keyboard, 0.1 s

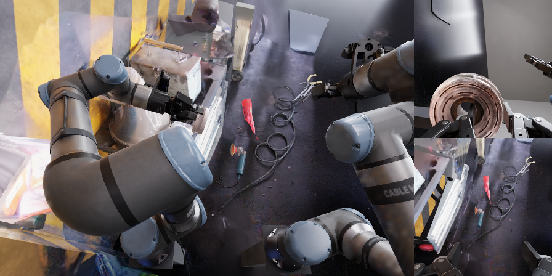R 372 500 453, 1 87 49, 100 0 -3, 88. L -25 597 459, 95 26 -17, 25 -96 -7, 43. Camera 1814, 0 85 52, 100 0 0

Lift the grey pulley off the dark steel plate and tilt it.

L> d7 r11 w2 k1 l4 x40
